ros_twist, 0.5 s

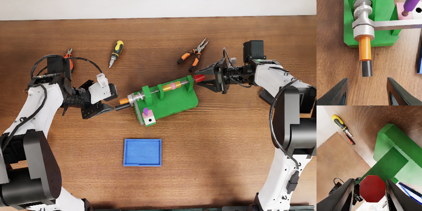R 443 -111 86, 17 88 -44, -67 -22 -71, 37. L 350 188 105, 16 -61 -78, -97 -25 0, 42. Camera 39 34 883, 36 0 -93, -2 -100 -1

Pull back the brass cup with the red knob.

right_twist: {linear: {x: 0.000, y: -0.001, z: 0.001}, angular: {x: 0.00, y: 0.00, z: 0.00}}
right_gripper: {position: 0.038}
left_twist: {linear: {x: 0.035, y: -0.129, z: 0.036}, angular: {x: 0.34, y: 0.01, z: 0.01}}
left_gripper: {position: 0.042}
